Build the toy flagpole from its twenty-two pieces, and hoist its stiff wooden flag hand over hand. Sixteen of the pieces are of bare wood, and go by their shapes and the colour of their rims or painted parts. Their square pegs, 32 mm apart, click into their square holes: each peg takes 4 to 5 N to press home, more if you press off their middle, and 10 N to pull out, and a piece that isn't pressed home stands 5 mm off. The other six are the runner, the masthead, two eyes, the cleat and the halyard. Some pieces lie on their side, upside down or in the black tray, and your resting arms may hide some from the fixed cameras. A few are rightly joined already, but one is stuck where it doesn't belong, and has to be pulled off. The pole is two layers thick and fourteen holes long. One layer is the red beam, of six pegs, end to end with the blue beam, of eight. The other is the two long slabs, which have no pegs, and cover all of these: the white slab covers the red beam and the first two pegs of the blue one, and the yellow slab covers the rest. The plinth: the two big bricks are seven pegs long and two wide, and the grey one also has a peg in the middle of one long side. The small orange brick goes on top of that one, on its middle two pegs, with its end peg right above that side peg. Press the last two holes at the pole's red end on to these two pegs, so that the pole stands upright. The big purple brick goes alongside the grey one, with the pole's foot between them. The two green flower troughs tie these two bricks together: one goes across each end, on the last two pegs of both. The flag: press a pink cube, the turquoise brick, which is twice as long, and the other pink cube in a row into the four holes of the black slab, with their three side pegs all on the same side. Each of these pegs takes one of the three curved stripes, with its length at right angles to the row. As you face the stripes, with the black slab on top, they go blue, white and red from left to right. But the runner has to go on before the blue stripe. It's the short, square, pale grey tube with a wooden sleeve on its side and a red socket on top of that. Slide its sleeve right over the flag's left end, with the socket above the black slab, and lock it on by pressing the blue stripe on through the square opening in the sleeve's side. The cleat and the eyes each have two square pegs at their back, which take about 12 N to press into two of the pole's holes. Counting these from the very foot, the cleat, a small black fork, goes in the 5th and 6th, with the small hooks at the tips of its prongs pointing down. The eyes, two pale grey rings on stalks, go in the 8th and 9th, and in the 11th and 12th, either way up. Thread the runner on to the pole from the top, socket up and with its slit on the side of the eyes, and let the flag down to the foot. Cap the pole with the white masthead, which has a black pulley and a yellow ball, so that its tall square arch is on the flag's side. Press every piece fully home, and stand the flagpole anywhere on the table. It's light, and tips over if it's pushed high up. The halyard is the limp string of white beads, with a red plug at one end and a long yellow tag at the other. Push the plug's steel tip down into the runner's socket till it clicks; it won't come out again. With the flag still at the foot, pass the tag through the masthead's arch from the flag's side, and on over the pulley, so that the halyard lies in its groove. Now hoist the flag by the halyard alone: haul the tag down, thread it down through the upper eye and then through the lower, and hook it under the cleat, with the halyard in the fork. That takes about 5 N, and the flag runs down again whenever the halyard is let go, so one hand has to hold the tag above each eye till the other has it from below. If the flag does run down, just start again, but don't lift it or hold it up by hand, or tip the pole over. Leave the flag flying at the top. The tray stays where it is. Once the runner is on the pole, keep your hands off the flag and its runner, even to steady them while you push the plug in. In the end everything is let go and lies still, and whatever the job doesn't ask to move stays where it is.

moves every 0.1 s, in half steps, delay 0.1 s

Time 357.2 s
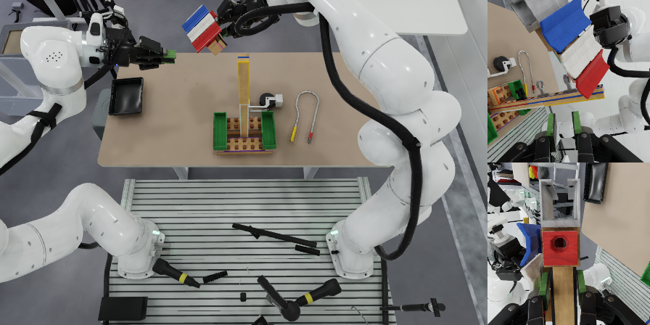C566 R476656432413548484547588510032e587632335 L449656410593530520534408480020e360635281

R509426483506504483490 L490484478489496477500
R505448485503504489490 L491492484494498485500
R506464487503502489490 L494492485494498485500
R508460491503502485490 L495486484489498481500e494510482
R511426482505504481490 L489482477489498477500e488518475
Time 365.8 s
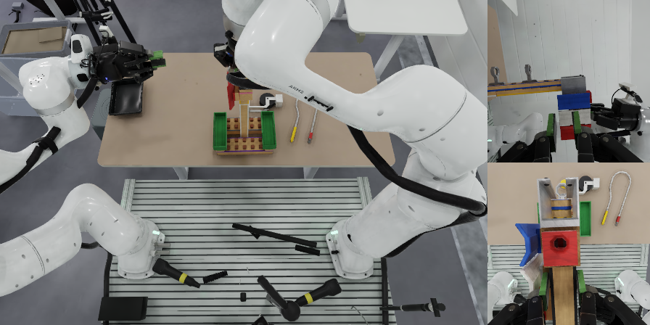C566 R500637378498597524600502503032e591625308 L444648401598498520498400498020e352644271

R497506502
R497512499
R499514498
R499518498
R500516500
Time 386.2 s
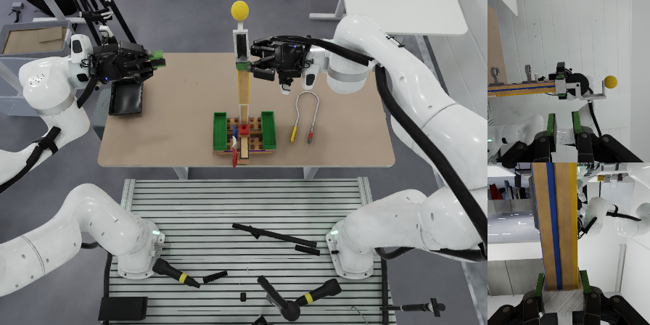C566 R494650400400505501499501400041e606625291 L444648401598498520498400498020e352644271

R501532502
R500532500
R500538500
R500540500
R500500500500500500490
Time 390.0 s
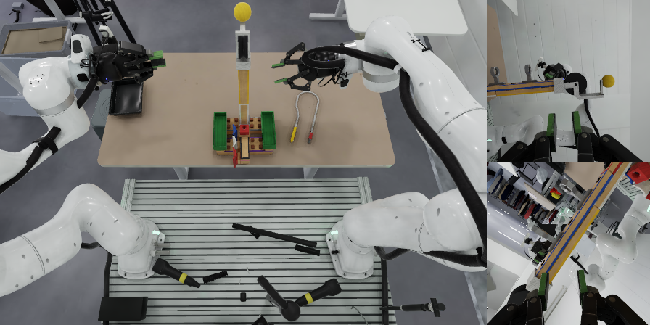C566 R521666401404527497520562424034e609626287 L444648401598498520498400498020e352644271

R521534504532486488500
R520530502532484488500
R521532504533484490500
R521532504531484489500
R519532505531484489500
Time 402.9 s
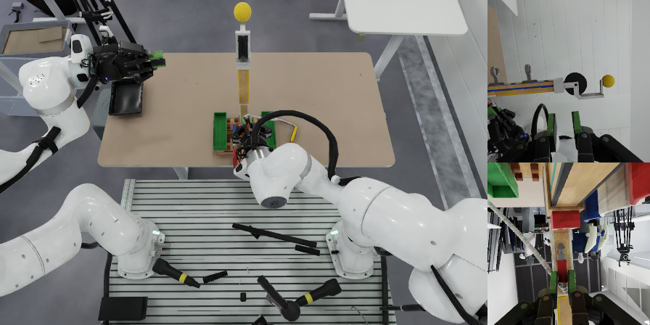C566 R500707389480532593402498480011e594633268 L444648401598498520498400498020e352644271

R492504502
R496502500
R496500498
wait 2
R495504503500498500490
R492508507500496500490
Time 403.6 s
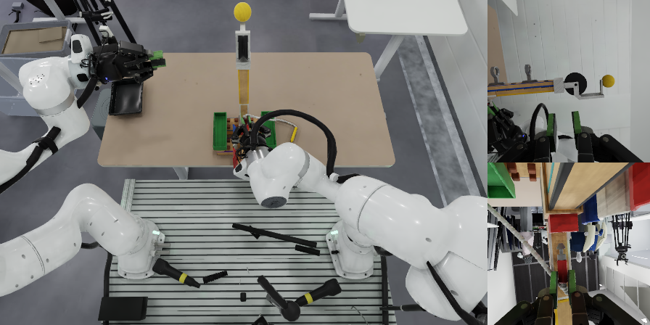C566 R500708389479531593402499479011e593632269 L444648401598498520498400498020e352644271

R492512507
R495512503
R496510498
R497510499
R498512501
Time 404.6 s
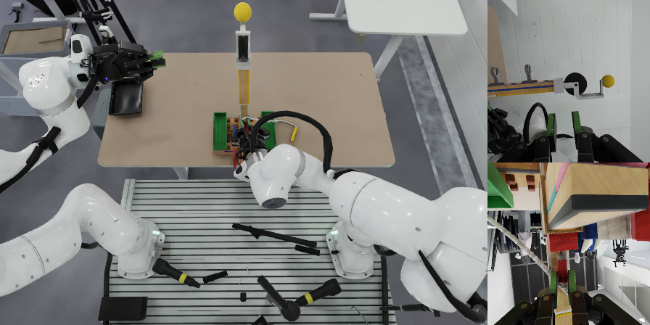C566 R499713390478531592403498477011e590631272 L444648401598498520498400498020e352644271

R497516499
R497518499
R498522501
R498520501
R499514498
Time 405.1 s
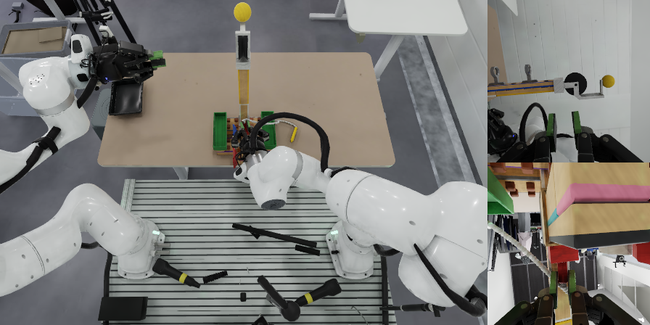C566 R499716390478530593403499477012e589631274 L444648401598498520498400498020e352644271

R500500500500500500490
hold
hold
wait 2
R500500500500500500514
R500500500500500500513
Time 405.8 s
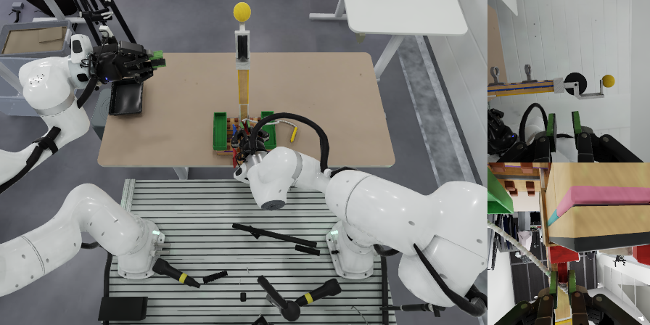C566 R499716390478530593403499477012e589631274 L444648401598498520498400498020e352644271

R500500500500500500512
hold
hold
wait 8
R506486474
R512472449
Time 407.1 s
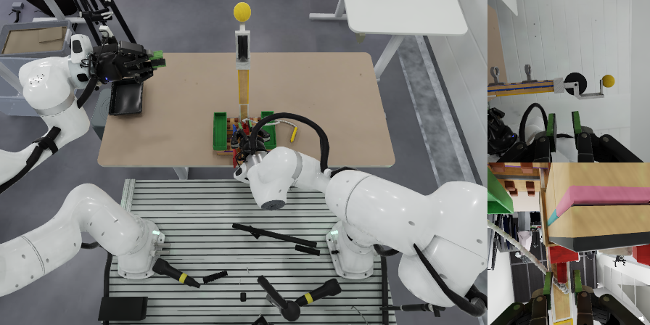C566 R499716390478530593403499477024e590631273 L444648401598498520498400498020e352644271

R514466441
R535488466485502502500
R552510490468504505500
R560516507461504504500
R555520507464504505500
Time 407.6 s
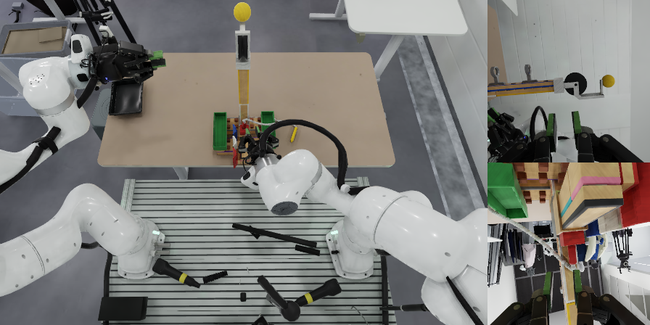C566 R507712382478542588402493480024e602634264 L444648401598498520498400498020e352644271

R555528512463506503500
R556526516463506503500
R552530514461506504500
R550530515461506504500
R548534519462506502500
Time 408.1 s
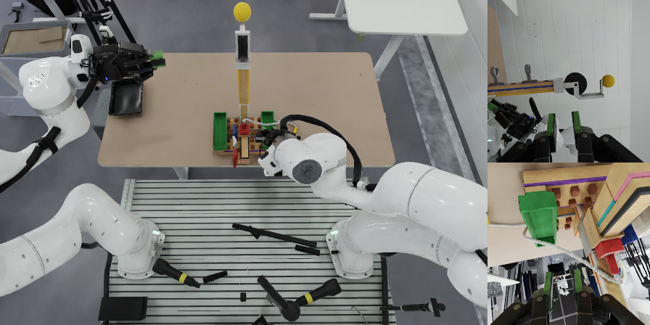C566 R521718386480567571402482490024e615631273 L444648401598498520498400498020e352644271

R546534520461508500500
R543536522461508500500
R542534524461508500500
R539538528462508499500
R538540529461508497500
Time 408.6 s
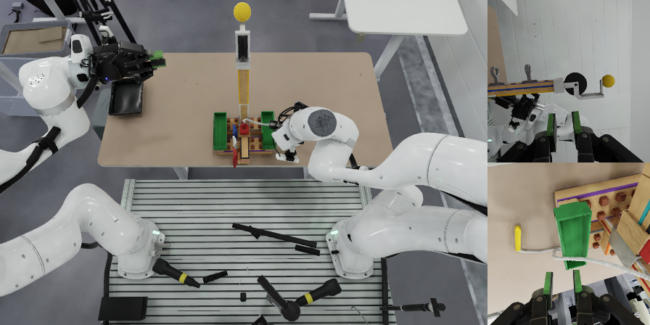C566 R533726392484587546402479506024e623629287 L444648401598498520498400498020e352644271

R534542531461510497500
R535540533461510497500
R533540534463510496500
R533540534463510496500
R530538531465510495500
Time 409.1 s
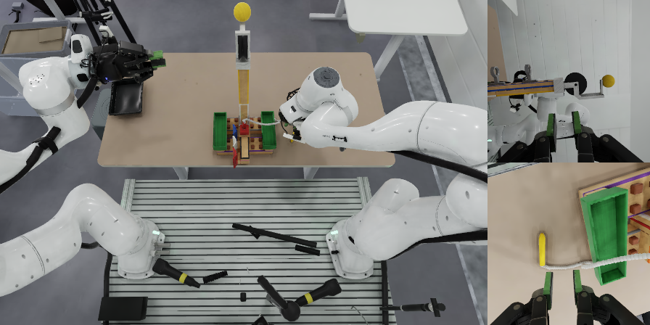C566 R544736401488598516404485522024e617626303 L444648401598498520498400498020e352644271

R525532527472508495500
R519526521476506495500
R511516507487502498500
R509514508489502497500
R511514503487502498500
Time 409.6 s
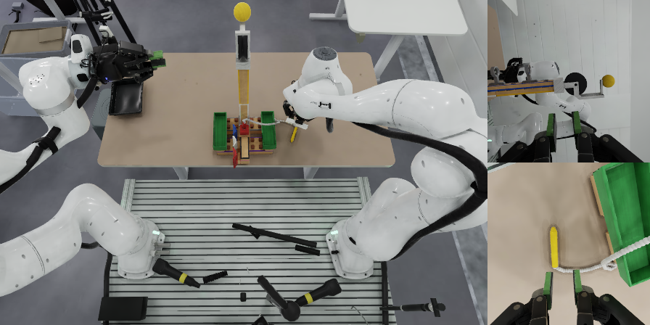C566 R549742407491600497405492531024e606625314 L444648401598498520498400498020e352644271

R512516509486502496500
R508514509489502497500
R506512503491502496500
R509512504491502496500
R510512506489502497500
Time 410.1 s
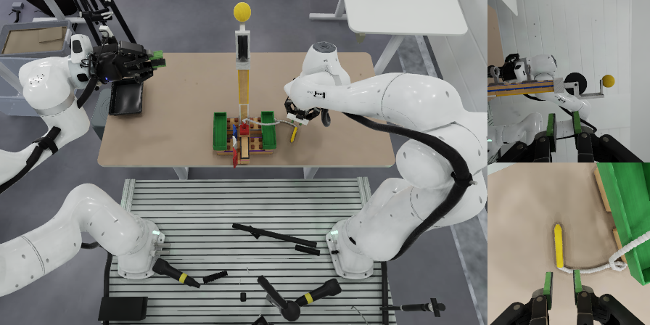C566 R552745409493599489406497534024e601626318 L444648401598498520498400498020e352644271

R507512505490502499500
R505508504
R502504499
R501502495
R501504495
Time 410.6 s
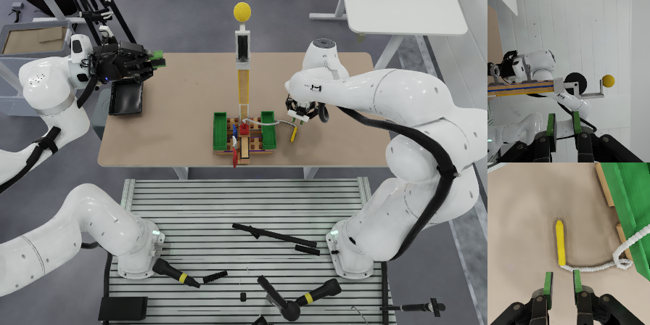C566 R553746411493599485407499535024e597626321 L444648401598498520498400498020e352644271

R501504495
R501504495
R501504495
R501504495
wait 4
R499522498
R497538495
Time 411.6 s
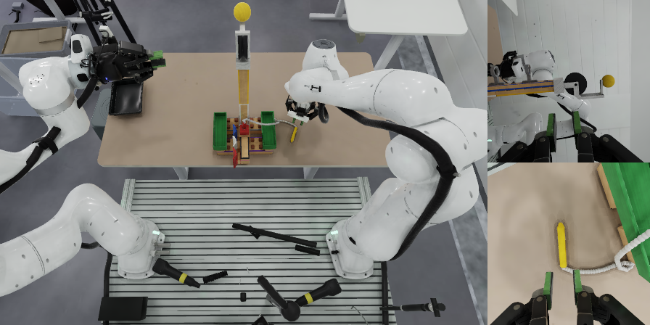C566 R553747410493598484406499535024e597627321 L444648401598498520498400498020e352644271

R495542496
R494530497
R496520498
R496522498
R496520498
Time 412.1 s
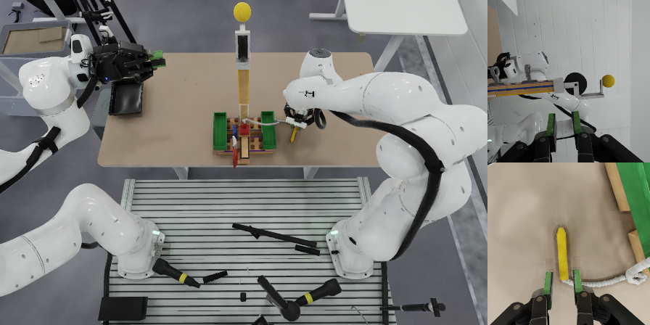C566 R553755409494599484406500535024e593627323 L444648401598498520498400498020e352644271

R496512500
R497508499
R499512498
R499516498
R497516499
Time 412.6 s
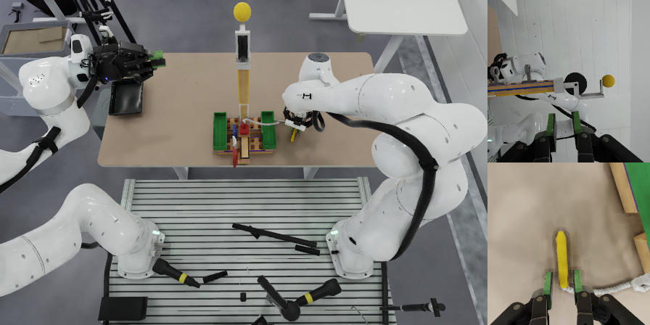C566 R553758408494599484406500535024e591628324 L444648401598498520498400498020e352644271

R496508500502500499476
R498504501502500499476
R500500500500500500500
R500500500500500500509
R500500500500500500509
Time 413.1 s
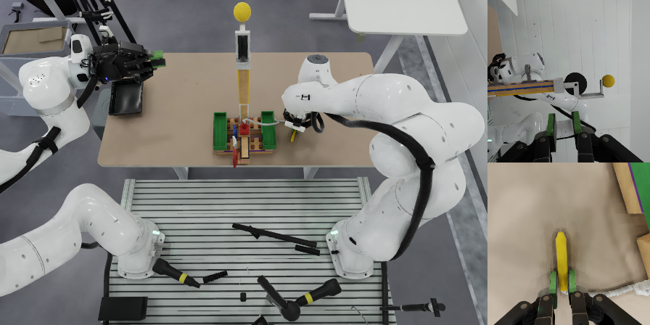C566 R552760408494599484406500535012e590628325 L444648401598498520498400498020e352644271

R500500500500500500509
hold
hold
hold
R500498500500500500480
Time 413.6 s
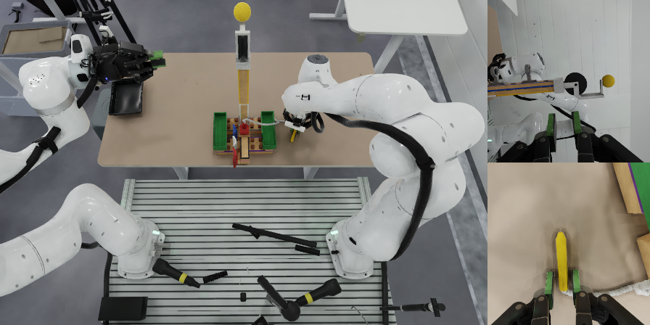C566 R552760408494599484406500535021e590628325 L444648401598498520498400498020e352644271

R500498500500500500480
R500498500500500500483
R502498499500500500488
R502498499500500500488
R500498500500500500488
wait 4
R502468499499506503490 L523484496
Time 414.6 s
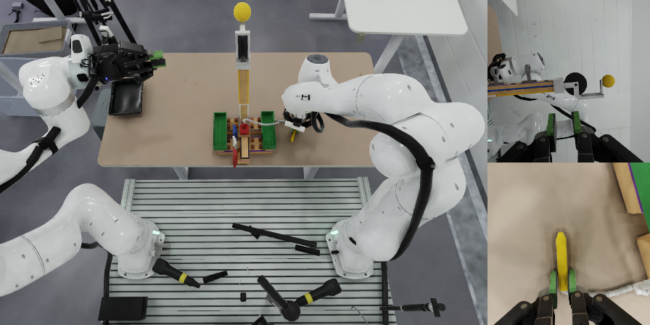C566 R552759408494599484406500535012e591628324 L444648401598498520498400498020e352644272

R502438496499510503490 L544470493
R503420494499508505490 L559462494
R503454494 L534480499
R501466495496516505490 L545474497498500501500
R502454492493530508490 L565456492
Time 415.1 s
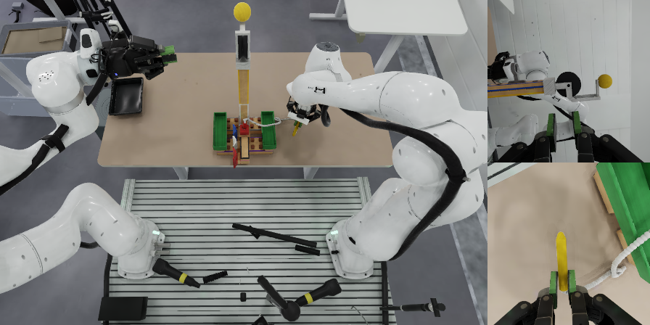C566 R553746407490598484409497542012e601626318 L454641399598498520498400498020e354642273

R502426487493534516490 L591442489e534472515
R507424484493534516490 L587448494499498503500e540470516
R503438485492534514490 L579452493
R499442487489534513490 L579448493
R498440485489530513490 L579466500
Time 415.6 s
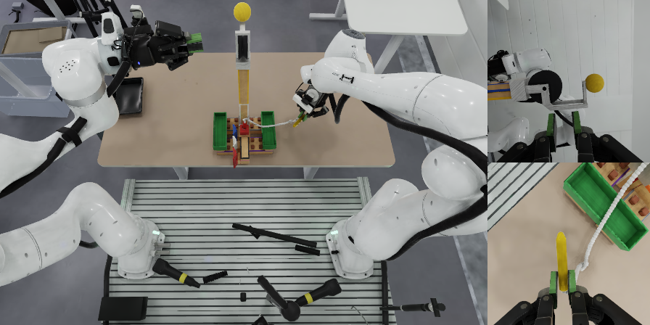C566 R554729405473595483428492569012e613625310 L475628395598500520500400499020e360637276

R501442486488526511490 L575484510
R497460488492520509490 L554494513
R495456487490522510490 L525494507
R493444481486528513490 L502496503
R492430475483530515490
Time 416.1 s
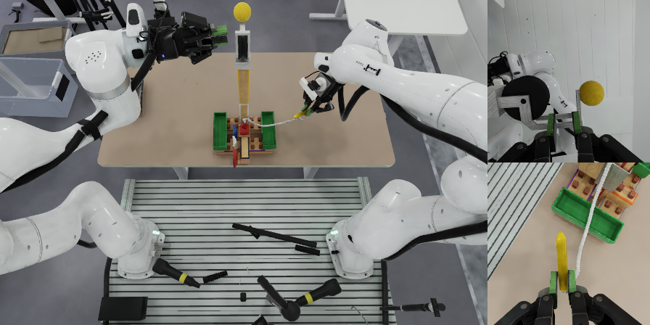C566 R554716401460590482448493585012e620626303 L488624396598500520500400499020e366632283

R490430471483530515490
R489462481491516508490
R485464479490514506490
R482456473484522509490
R486454476487518510490
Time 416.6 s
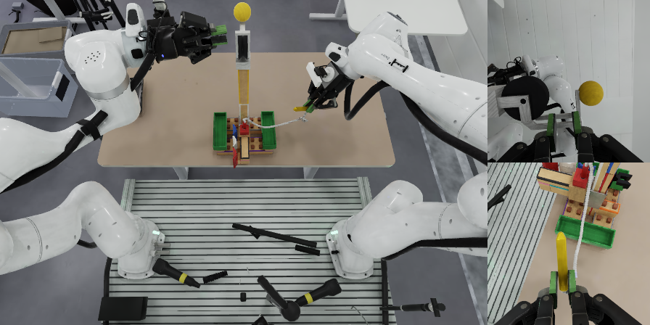C566 R552702395448583481468501595012e626628295 L488624396598500521500400499020e366632282

R487456470487518510490
R474458467484520509490
R472456468487516510490
R476454467485518511490
R475454468481522511490
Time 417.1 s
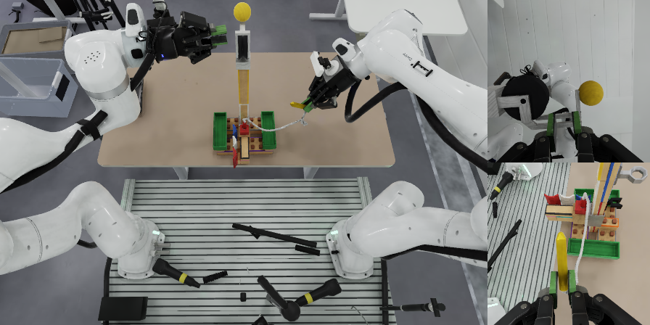C566 R547689387438576481484512598012e631631287 L488624396598500520500400499020e366632282

R478462474486516508490
R475456473484516509490
R472452475478522513490
R477464481484514509490
R479464480484514509490
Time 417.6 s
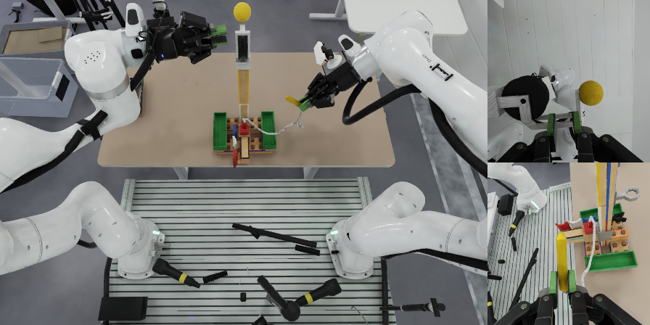C566 R541677380429567481499527596012e633634281 L488624396598500520500400499020e366632282

R469456479475520512490
R463440475473522513490
R465442476473522513490
R467446482471520514490
R465448483470520515490
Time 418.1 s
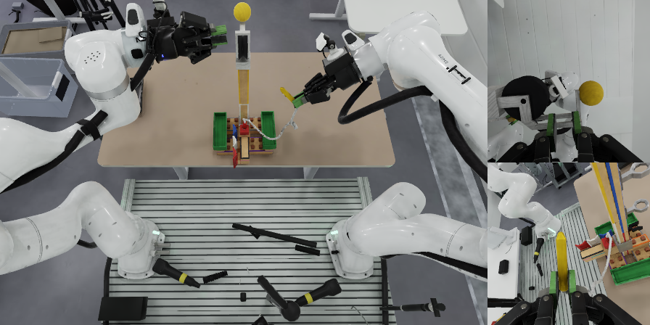C566 R533664374419555480512549586012e634635277 L488624396598500520500400499020e366632282

R465446483469518514490
R464444482469518514490
R466446485469516514490
R467448487470516515490
R466450490469514514490
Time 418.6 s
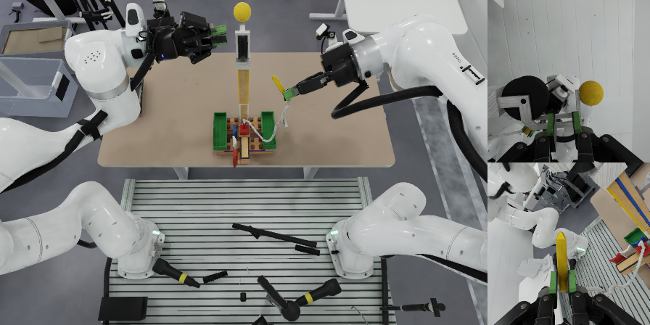C566 R525650370410539480517574565012e634637274 L488624396598500520500400499020e366632283

R465450492469514514490
R466452497467512515490
R466454501465510516490
R465456504464508514490
R463456508466508513490
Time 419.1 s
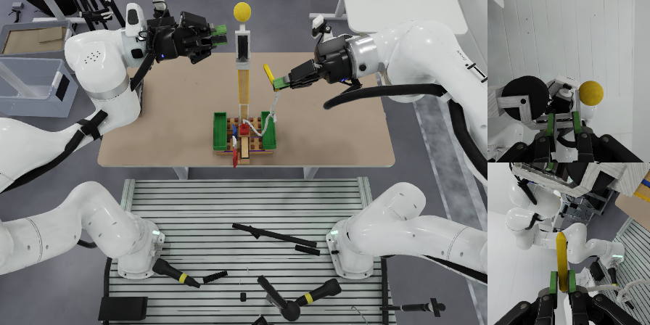C566 R516637368404522480513592537012e634636274 L488624396598500520500400499020e366632283

R476472507482506508490
R482478508484504509490
R483476510478504510490
R478474510478504510490
R484486509489502504490
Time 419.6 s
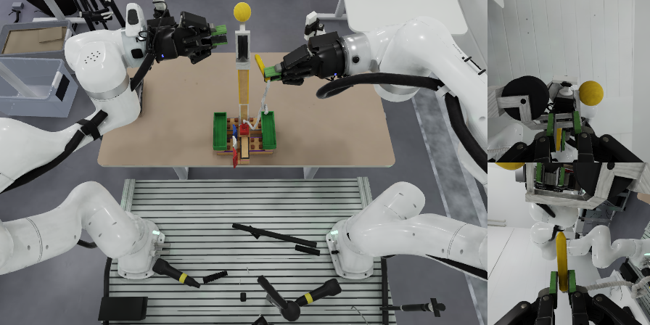C566 R511630369402509481506598517012e632635276 L488624396598500520500400499020e366632283

R490486506490502503490
R489486509487502505490
R486486508488502507490
R486488508489500504490
R489488509489502504490
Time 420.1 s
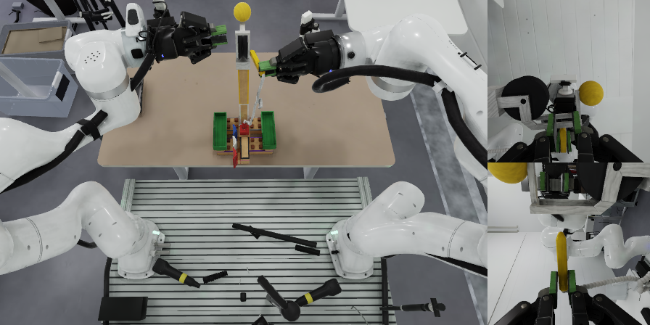C566 R508626370402504481503600506012e632634278 L488624396598500520500400499020e366632283

R489486509490502506490
R491490508491502505490
R493496504
R498498504
R498498504
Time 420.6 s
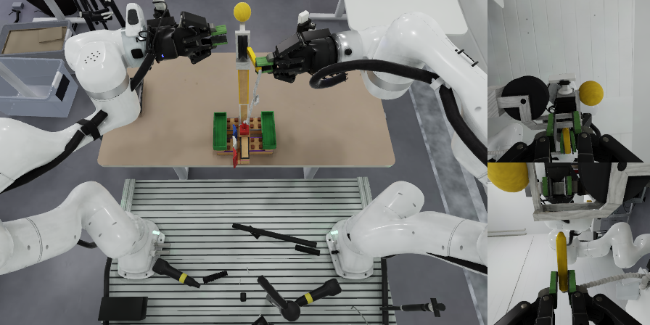C566 R506624371402501482501600500012e631633280 L488624396598500520500400499020e366632283

R500498504
R500498504
R499500503
R499500503
R499500503
R500498504
R500498504
R499500503
hold
R500474500
R501448497
R501432495
R501440495
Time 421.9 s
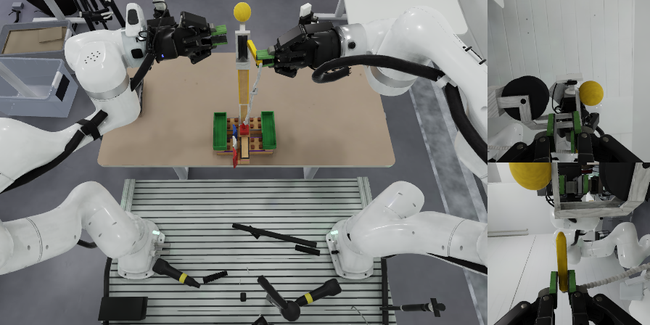C566 R506617370402500482500600500012e631633279 L488624396598500520500400499020e366632283

R502444496
R502436496
R500466500
R499494505
R499508505
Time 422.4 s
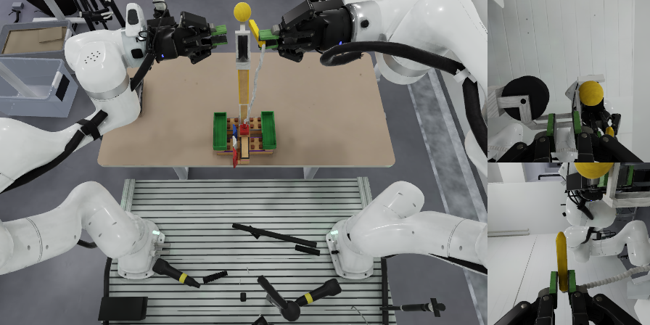C566 R507605368402500482500600500012e630633279 L488624396598500520500400499020e366632283

hold
R500528504
R498554508
R500562507
R501528502
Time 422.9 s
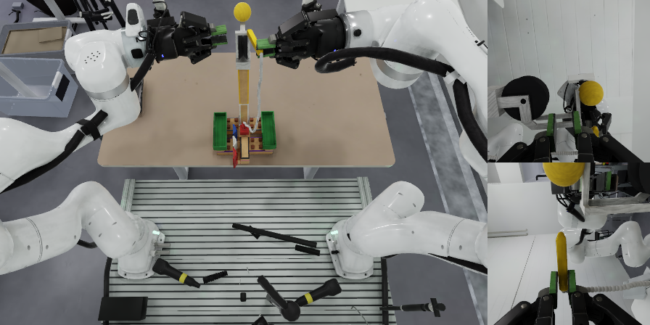C566 R506613370402501482501600499012e630633280 L488624396598500520500400499020e366632283

R503518501
R499524503
R498532504
R499522503
R499514503
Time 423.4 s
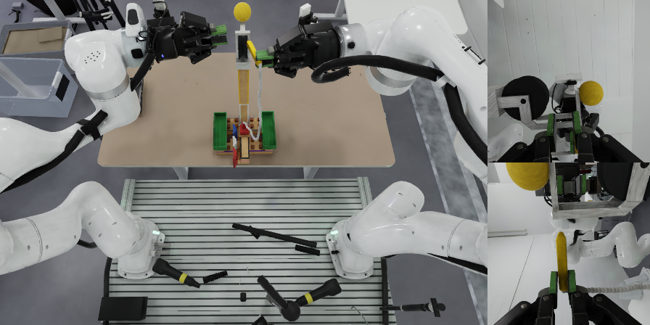C566 R506620370402501482501600500012e631633279 L488624396598500520500400499020e366632283

R500514504
R499514503
R499514503
R499514503
R499508503
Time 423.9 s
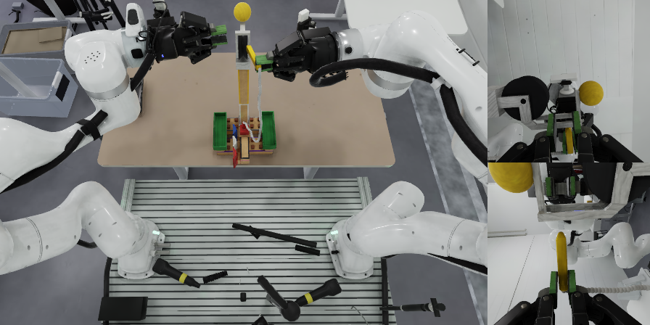C566 R506624371402501482501600500012e631633279 L488624396598500520500400499020e366632283

hold
hold
hold
hold
hold
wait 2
